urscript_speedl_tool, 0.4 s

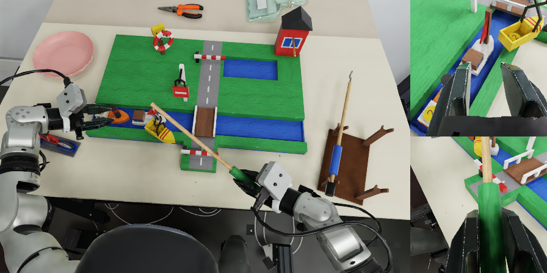R 76 550 157, -76 38 53, 57 1 82, 18. L -235 549 311, 80 48 36, 41 0 -91, 28. Camera 660, 0 91 42, 100 0 0

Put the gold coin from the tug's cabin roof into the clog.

speedl(in_tool([0.000, 0.000, 0.000, 0.00, 0.00, 0.00]), a=5) # right
rq_move(255) # right
speedl(in_tool([-0.040, -0.074, -0.030, 0.80, -0.35, -0.61]), a=5) # left
rq_move(179) # left
